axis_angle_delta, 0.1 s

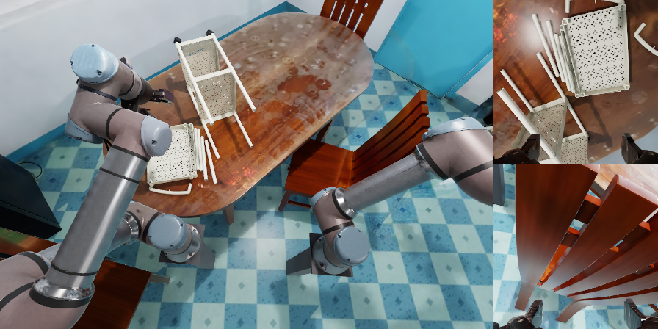R 441 -788 141, 30 54 -79, 94 -2 35, 88. L 375 371 429, 49 -1 -87, -3 100 -2, 88. Camera -146 44 1021, 46 2 -89, 7 -100 2

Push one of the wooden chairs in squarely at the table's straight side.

right position: 2.8 0.9 -12.7; rotation: 0.85 0.35 -0.39 17.1
